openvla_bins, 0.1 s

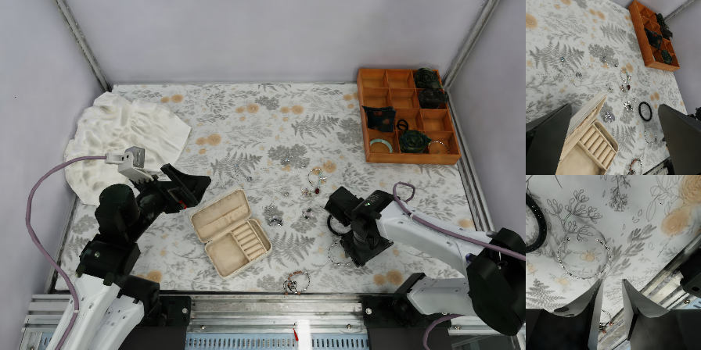R 224 203 939, 22 43 88, 49 73 -48, 21. L -159 15 841, 45 -65 61, 72 -13 -68, 92. Camera 971, -2 -51 -86

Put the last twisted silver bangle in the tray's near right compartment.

128 130 131 128 128 128 60 128 128 128 128 128 128 255
